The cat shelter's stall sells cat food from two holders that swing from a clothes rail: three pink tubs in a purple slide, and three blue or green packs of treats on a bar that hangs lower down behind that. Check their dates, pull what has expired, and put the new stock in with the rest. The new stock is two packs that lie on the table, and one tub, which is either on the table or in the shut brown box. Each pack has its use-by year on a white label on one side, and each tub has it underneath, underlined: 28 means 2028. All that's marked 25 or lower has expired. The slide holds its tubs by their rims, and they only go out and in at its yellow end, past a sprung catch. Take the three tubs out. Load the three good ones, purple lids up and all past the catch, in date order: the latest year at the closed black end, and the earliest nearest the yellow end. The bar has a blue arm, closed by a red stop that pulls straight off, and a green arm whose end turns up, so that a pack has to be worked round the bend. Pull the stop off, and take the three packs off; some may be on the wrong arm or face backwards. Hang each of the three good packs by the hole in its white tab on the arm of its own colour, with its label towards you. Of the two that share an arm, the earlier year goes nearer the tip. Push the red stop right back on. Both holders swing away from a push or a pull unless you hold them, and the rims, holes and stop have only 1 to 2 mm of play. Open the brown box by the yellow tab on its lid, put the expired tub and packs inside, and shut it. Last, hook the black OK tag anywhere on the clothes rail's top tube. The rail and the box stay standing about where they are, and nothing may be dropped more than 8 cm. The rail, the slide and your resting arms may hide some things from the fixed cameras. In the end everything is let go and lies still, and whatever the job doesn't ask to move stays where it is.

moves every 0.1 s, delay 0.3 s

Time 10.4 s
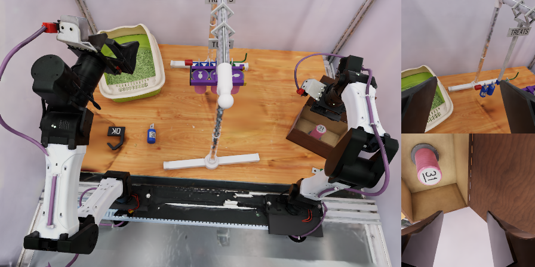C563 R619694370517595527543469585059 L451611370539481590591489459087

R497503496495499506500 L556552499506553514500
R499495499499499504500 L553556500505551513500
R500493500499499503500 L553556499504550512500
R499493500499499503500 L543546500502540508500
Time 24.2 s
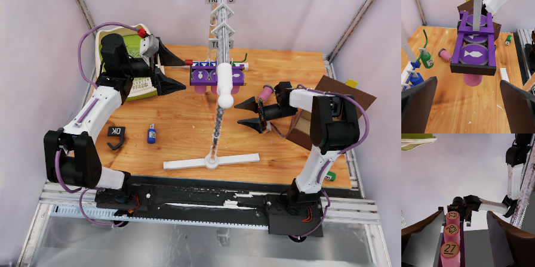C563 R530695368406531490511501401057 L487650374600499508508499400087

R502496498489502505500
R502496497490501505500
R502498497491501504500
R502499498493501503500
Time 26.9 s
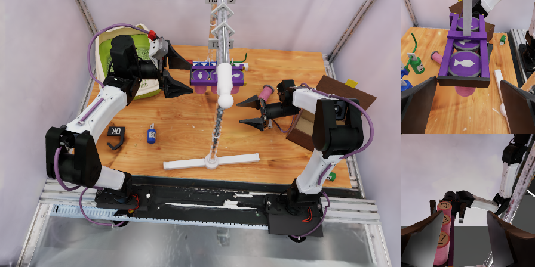C563 R532690365406533494514522403057 L494651371600500503503497400087

R501503498554487486500 L504494505
R502501501555488485500 L502494505
R503500504555488484500 L501495505
R504498507555489484500 L501495505
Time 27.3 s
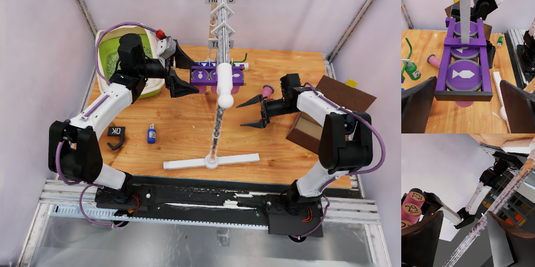C563 R531686361411545504529565430057 L498651371600500500500497400087

R504496511555490483500 L501495504
R506495514555491483500 L501495504
R506492517554492482500 L500495503
R508487520554492482500 L500497501
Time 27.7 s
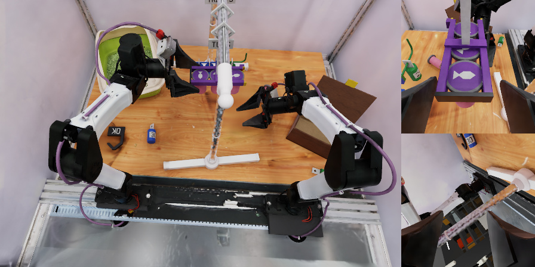C563 R532684359415550518544585470057 L498651372600500500500498400087

R508484522554493481500
R510481522554495481500
R511477523554497480500
R512471526555500480500
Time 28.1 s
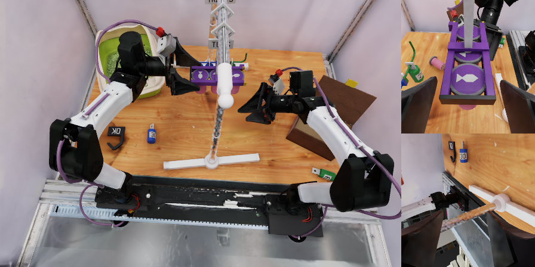C563 R534680360420550533555583507057 L498650373600499500500498400087

R512464530557502480500
R506462533558506481500
R501460535560509482500
R491462529557511485500
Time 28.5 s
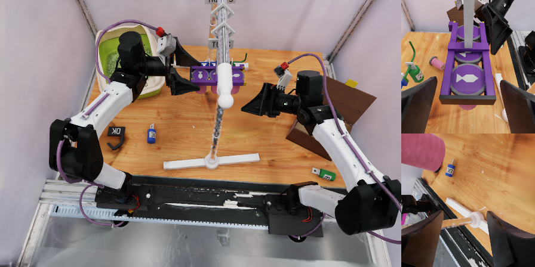C563 R537673362426541553566558548057 L498650373600499500500498400087

R487460523555513489500
R486469514543510494500
R487476507532507497500
R496479510522507499500
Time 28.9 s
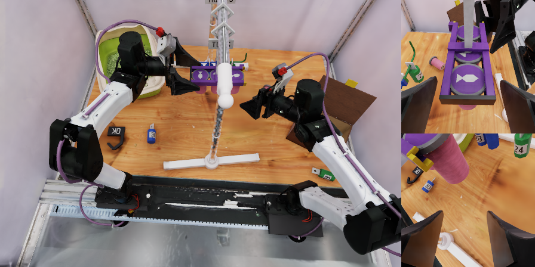C563 R533668364431523568572521566057 L498650373600499500500498400087

R500480511516506500500
R503481512512506500500
R503483511510506501500
R503485510509505501500
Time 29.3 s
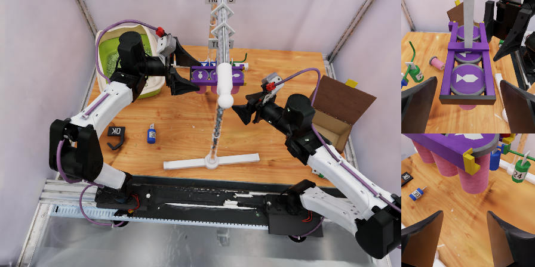C563 R529667364432512572573505568057 L498650373600499500500498400087

R502486509508505501500
R501488507507503500500
R500492505505502500500
R500495504503501500500
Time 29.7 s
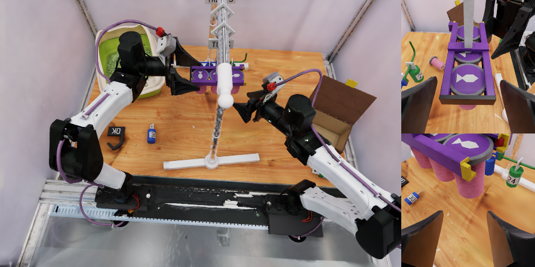C563 R530665365434508575575502566057 L498650373600499500500498400087

R500498502
hold
hold
hold
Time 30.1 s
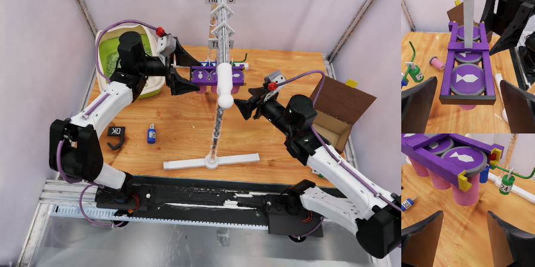C563 R530662367435504576576499565057 L498650373600499500500498400087

hold
L500501500500500501460
L500500500500500501460
L500500500500500500472
L500500500500500500485
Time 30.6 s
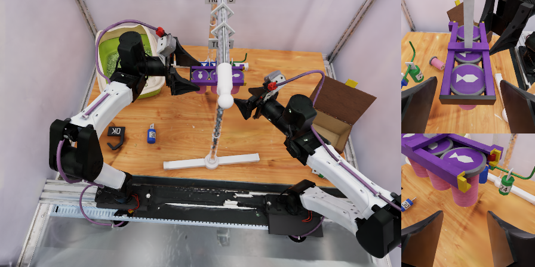C563 R530663367435504576576499565057 L498650373600499500500498400076

L500500500500500500485
L500500500500501500485
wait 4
R497498503500500501500
R494496506
R488494513501500503495
R483489518502500504495
R481482519504500505500
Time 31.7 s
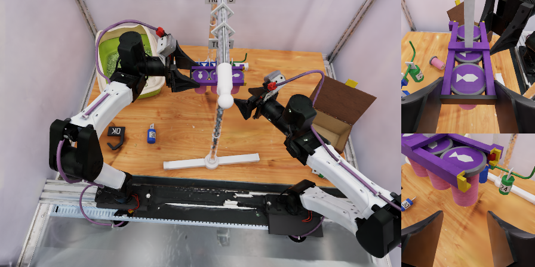C563 R530664367436506576576499565057 L498650373600499500500498400064

R481476519505500505500
R486475515506500505500
R489477512505501505500
R493479507505501505500
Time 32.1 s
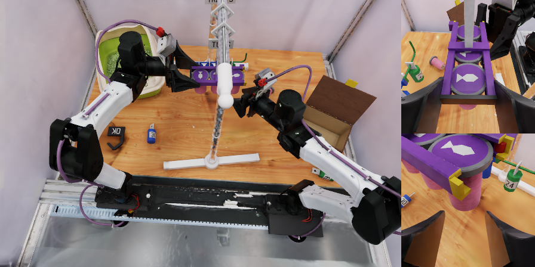C563 R525668372434511575575500566053 L498650373600499500500499400064

R495479505505501505500
R497478504505501505500
R498478504505501505500
R498479504505501504500
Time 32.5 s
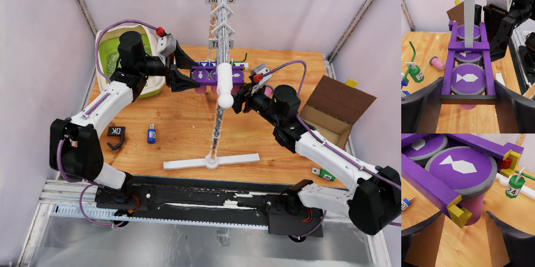C563 R523668374434510575575500566053 L498650373600499500500499400064

R498479503504501504500
R498482503504501504500
R499489502503501503500
R499496500
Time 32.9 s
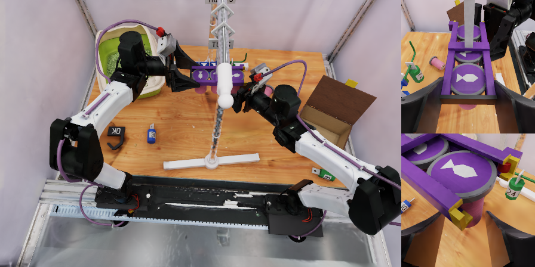C563 R523666374434508575575500566053 L498650373600499500500499400064

hold
R500503499
R500504500
R500504500
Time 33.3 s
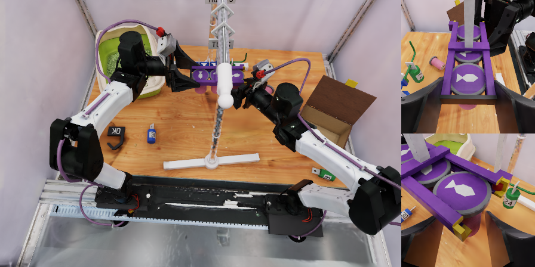C563 R522662375435503576576500565053 L498650373600499500500499400064

R500504500
R500503500
R500503499
R500503499
R500503499
R501503500499500499472
R501503500499500499472
R501503500499500499480
R500503499499500499486
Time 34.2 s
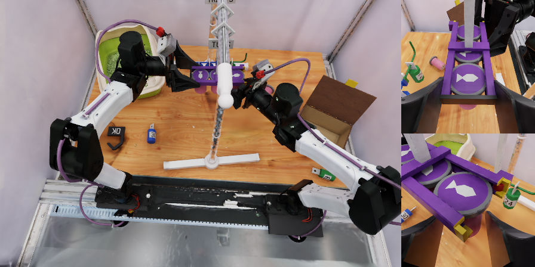C563 R522662375435503576576500565045 L498650373600499500500499400064

R500503499499500499486
R500503500499500499486
R502503499499499499490
R503504498
R507504498499498499490
R512504497498498499490
R517504496498497499490
R521504496498497499490
R522505495499497499490
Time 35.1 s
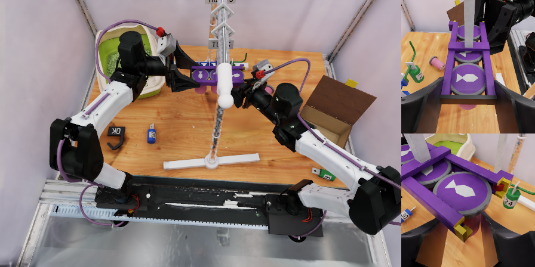C563 R522662375434503575575500566039 L498650373600499500500499400064

R523505496499497499490
R527504496
R530504497
R529504498500500499490
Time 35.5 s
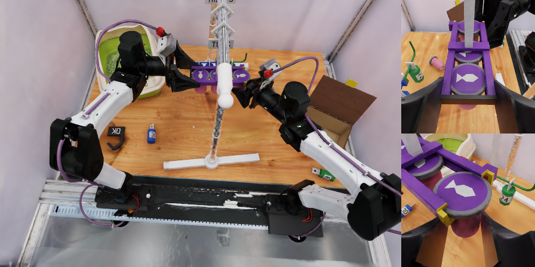C563 R528662375433504574574501567039 L498650373600499500500498400064

R525504498501500499490
R513504496
R506503496
R501502495
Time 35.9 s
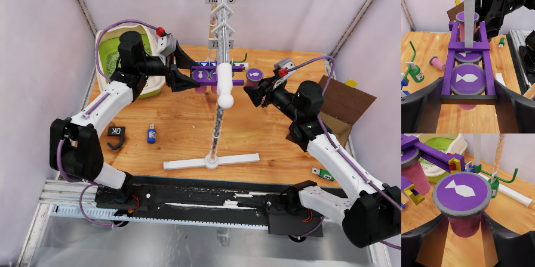C563 R538662376436505576577502564039 L498650373600499500500499400064

R501502496
R501502496
R501502496
R502501497
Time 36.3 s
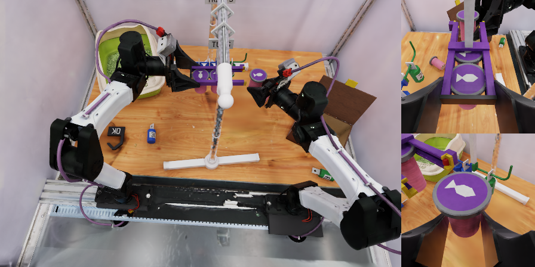C563 R539662376435504576576502565039 L498650373600499500500499400064

R502500498
hold
hold
hold
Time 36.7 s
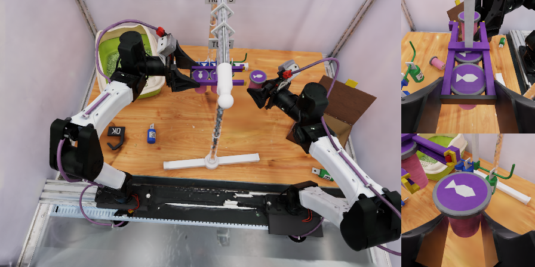C563 R540662375434504575575501566039 L498650373600499500500499400064

hold
hold
R494498504504497502490
R488496507509494503490
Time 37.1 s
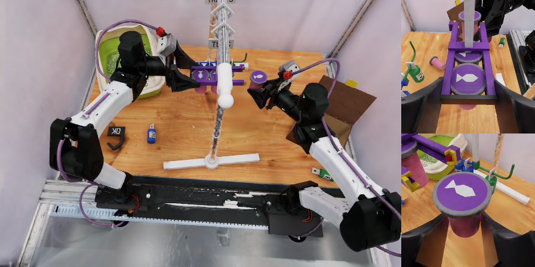C563 R540662375434504575575500566039 L498650373600499500500499400064

R476513515511489503490
R467529521512484502490
R460548525509481501490
R457555525509480501490
R455555523509479501490
